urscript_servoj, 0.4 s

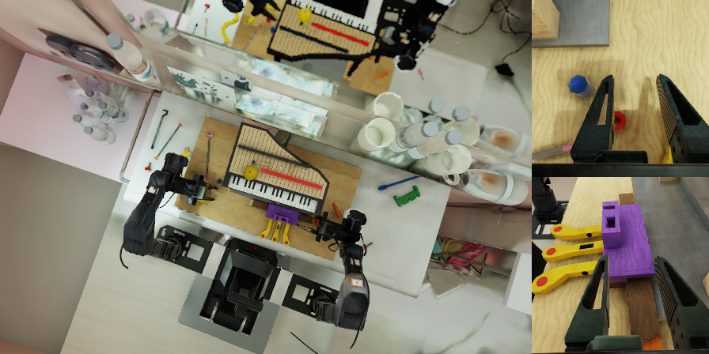R joints 11 105 -60 7 75 -53, 298 -106 132, -5 97 -24, 100 5 -1, 35. L joints 5 101 -71 57 -51 91, 272 227 111, 7 -78 -62, -100 -7 -2, 33. Camera 329 46 1296, 6 2 -100, 36 -93 0
servoj([0.1899, 1.8398, -1.0416, 0.1306, 1.3009, -0.9192]) # right
rq_move(167) # right
servoj([0.0870, 1.7568, -1.2317, 0.9987, -0.8864, 1.5966]) # left
rq_move(172) # left

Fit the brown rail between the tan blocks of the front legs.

servoj([0.2286, 1.7983, -0.9234, -0.1105, 1.3366, -0.7724]) # right
rq_move(164) # right
servoj([0.2938, 1.7629, -1.2855, 1.2685, -0.8392, 1.8949]) # left
